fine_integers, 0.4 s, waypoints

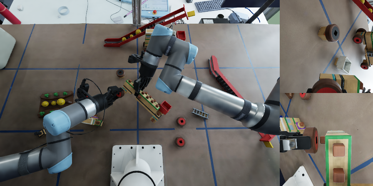R 379 -8 118, -60 33 -73, 52 -54 -67, 32. L 383 93 114, 54 -55 -64, 46 -44 77, 52. Camera 184 -5 699, 32 -2 -95, -3 -100 1
37924,-850,11813,-22571,-10137,5862,3240,38325,9278,11394,21170,8867,4044,5157

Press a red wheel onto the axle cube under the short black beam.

37924,-850,11813,-22566,-10134,5866,38,38673,9017,11088,21193,8773,4167,1097
